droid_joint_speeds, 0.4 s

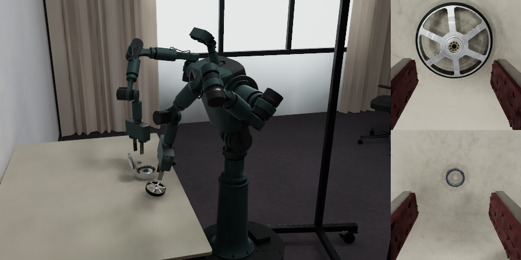R joints 26 90 130 77 -65 45 -137, 509 -142 71, 1 0 -100, -35 94 0, 45. L joints -56 68 54 -116 74 -29 -61, 508 200 98, 18 -24 -95, 23 95 -19, 45. Base. Camera 948 1660 844, -36 -87 -34, -93 38 0

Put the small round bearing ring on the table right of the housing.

done
